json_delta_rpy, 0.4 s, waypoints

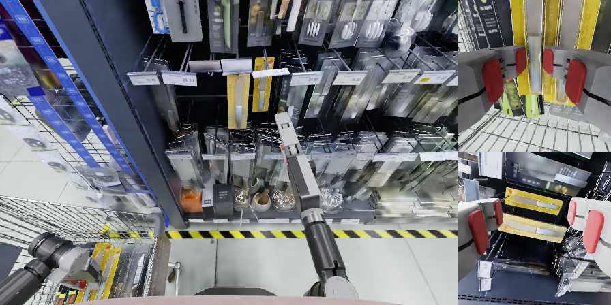R 544 -149 993, 100 6 -6, -4 -24 -97, 106. L 219 566 491, -7 20 -98, 0 -98 -20, 32. Base. Camera 80 1 1461, 64 2 -77, 1 -100 -2

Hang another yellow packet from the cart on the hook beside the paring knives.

{"right": {"position": {"x": 0.0, "y": 0.1, "z": 0.0}}, "left": {"position": {"x": 0.7, "y": -0.4, "z": -0.7}, "rotation": {"roll": 0.4, "pitch": -0.4, "yaw": 1.3}, "grip": 0.32}}
